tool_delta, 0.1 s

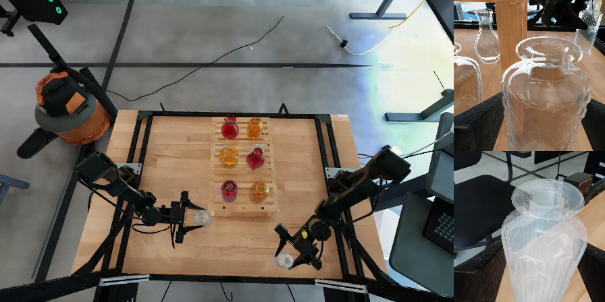R 204 844 -46, -64 35 -68, -73 0 69, 54. L -98 841 99, 98 21 -4, -4 0 -100, 56. Camera 927, 0 91 42, 100 0 0

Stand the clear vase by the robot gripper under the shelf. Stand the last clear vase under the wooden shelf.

R500500500500500500485 L500500500500500500485
